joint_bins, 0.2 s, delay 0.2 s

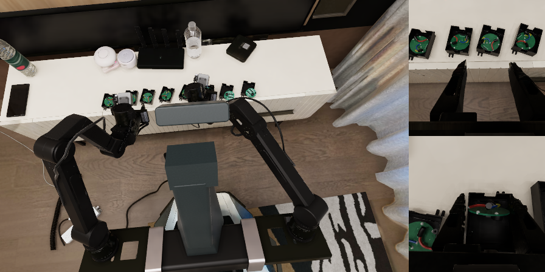R joints 39 142 -102 -30 -54 17, 532 -65 183, 84 -26 -48, -30 -96 0, 45. L joints -25 101 -34 -61 25 -3, 427 213 262, 82 0 -57, 0 -100 0, 50. Camera 33 -22 1073, 30 -1 -95, -9 -100 -1

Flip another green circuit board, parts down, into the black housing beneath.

128 128 129 127 128 128 148 128 128 128 128 128 128 129
